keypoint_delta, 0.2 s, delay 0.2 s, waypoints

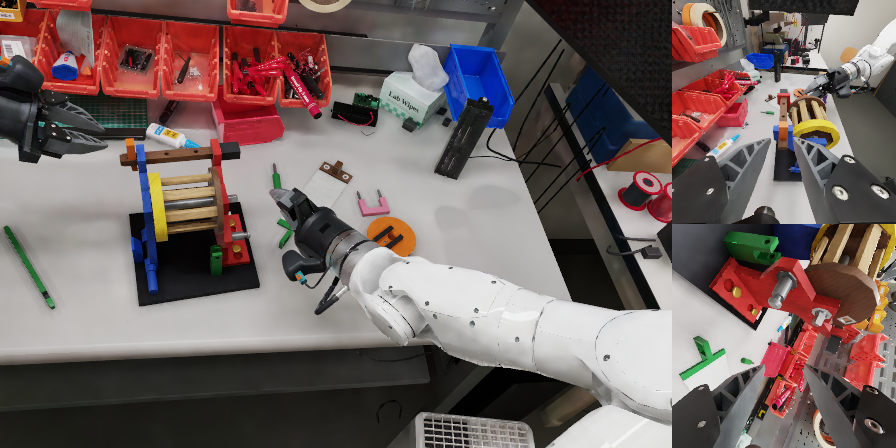R 49 727 581, -59 35 73, -46 -88 5, 46. L -228 632 580, 83 50 23, 28 -3 -96, 26. Camera 858, 15 79 60, 98 -18 0

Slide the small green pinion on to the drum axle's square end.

R511500500559538498508544502 L499502499502498497500498505
